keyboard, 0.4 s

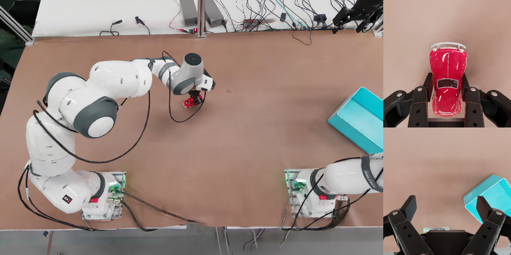R 609 624 634, 4 100 -5, 100 -4 1, 87. L -12 975 519, 0 100 0, 52 0 -86, 41. Camera 1030, -2 94 34, 100 3 0

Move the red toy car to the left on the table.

L> d35 f7 s4 x40
